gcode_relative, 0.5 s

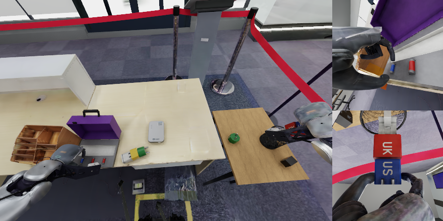R 437 -576 204, -3 -82 -57, 98 -14 15, 44, tips 72 91 130, 62 147 131, 38 110 68, 21 117 74, -1 120 70. L 383 392 35, -1 22 -98, -100 3 1, 40, tips 54 -94 136, 43 -148 137, 17 -116 74, -1 -125 83, -22 -128 77. Camera 227 -33 638, 58 1 -82, -3 -100 -3

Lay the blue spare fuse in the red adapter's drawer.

T1 G91 G1 X0.0 Y0.0 Z0.0 A0.0 B0.0 C0.0 S30.3
T2 G91 G1 X0.5 Y2.2 Z-10.3 A0.0 B0.0 C0.0 S43.9
